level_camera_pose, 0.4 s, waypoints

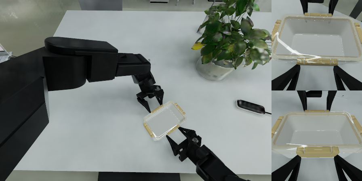R 165 538 93, -46 48 74, 85 -1 53, 63. L 91 532 208, 40 66 -64, -85 -1 -53, 63. Base. Camera 593, 0 87 49, 100 0 0
R541635273454548574585499553063 L523633302540566436415499447063 B500500500

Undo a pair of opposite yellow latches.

R542633272460566564585500552052 L523632303532580448415499447052
